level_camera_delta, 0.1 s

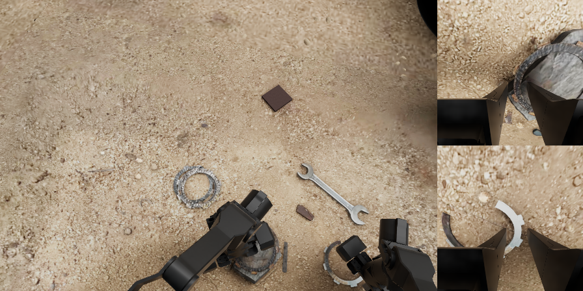R 355 943 87, -2 100 -1, 54 0 -84, 29. L 42 922 140, 6 99 -11, 94 -2 35, 27. Camera 958, 0 90 44, 100 0 0

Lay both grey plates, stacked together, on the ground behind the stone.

R500490501500496500500 L500492504500500499501
